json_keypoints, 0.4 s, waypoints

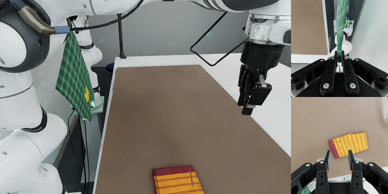R 581 -418 340, 0 0 -100, -27 -96 0, 40. L 32 72 474, -4 50 -87, -100 -8 0, 12. Camera 297 -800 595, 7 87 -49, 100 -8 0
{"right": {"points": [581.1, -417.7, 460.1, 588.8, -389.5, 340.0, 572.8, -446.9, 340.2]}, "left": {"points": [37.3, 11.9, 577.7, 16.2, 70.5, 473.8, 48.0, 73.0, 473.7]}}

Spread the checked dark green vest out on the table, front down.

{"right": {"points": [580.7, -418.8, 460.3, 588.4, -389.8, 340.3, 572.6, -447.3, 340.2]}, "left": {"points": [64.9, 12.3, 531.1, 49.5, 71.9, 427.6, 69.5, 73.7, 427.6]}}
